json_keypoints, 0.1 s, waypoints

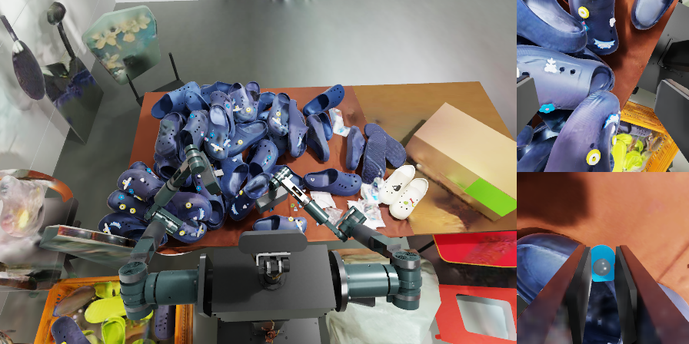R 437 -31 100, 6 3 -100, 48 -88 0, 14. L 441 206 351, 6 -15 -99, -93 -37 0, 78. Camera -170 33 1459, 52 -1 -86, -3 -100 -1
{"right": {"points": [430.7, -34.3, 219.4, 429.1, -16.3, 99.6, 445.5, -46.0, 99.7]}, "left": {"points": [433.7, 224.1, 469.3, 395.4, 188.3, 350.7, 486.8, 224.1, 351.0]}}

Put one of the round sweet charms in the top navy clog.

{"right": {"points": [395.7, 2.0, 209.3, 393.6, 12.0, 89.3, 402.3, -6.0, 89.4]}, "left": {"points": [434.5, 224.8, 469.0, 395.3, 188.6, 350.9, 486.9, 223.6, 350.4]}}
